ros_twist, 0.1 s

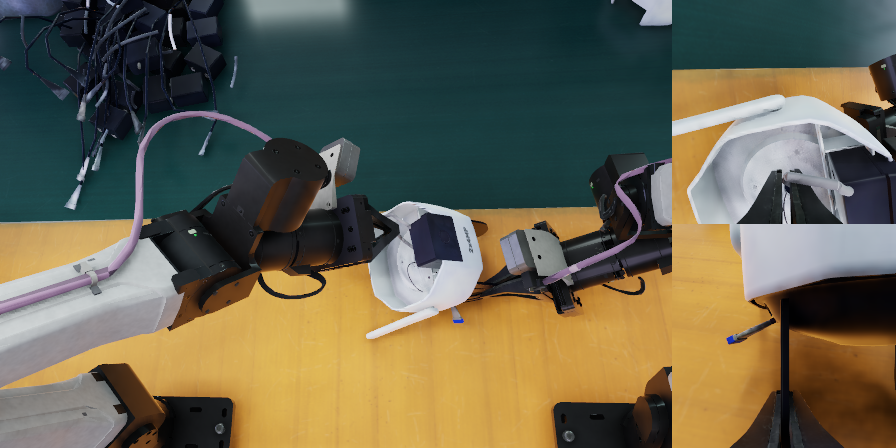R 162 -124 41, -16 88 -44, 98 18 0, 3. L 210 -3 120, 30 -70 -65, -9 -70 71, 4. Camera -12 -15 690, 37 11 -92, 2 -99 -11

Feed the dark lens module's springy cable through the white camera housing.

right_twist: {linear: {x: 0.000, y: 0.000, z: 0.000}, angular: {x: 0.00, y: 0.00, z: 0.00}}
right_gripper: {position: 0.000}
left_twist: {linear: {x: 0.000, y: 0.000, z: 0.000}, angular: {x: 0.00, y: 0.04, z: 0.00}}
left_gripper: {position: 0.000}
